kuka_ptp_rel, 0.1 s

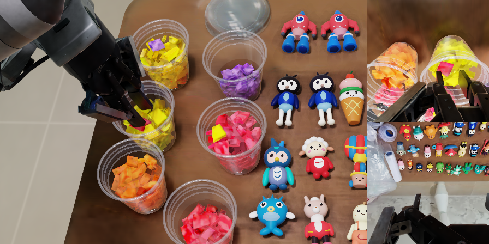R joints -2 -64 -8 -160 -5 126 -6, 346 -365 401, 48 -2 -88, 0 100 -2, 88. L joints 0 7 1 -141 -28 136 120, 431 256 85, -14 -32 -94, 99 -13 -11, 28. Camera 9 -16 754, 50 25 -83, 14 -97 -21

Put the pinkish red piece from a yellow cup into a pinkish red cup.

L: PTP_REL {A1 0.11, A2 0.28, A3 -0.11, A4 0.00, A5 -0.13, A6 0.24, A7 0.18}
L: GRIP(28.9)
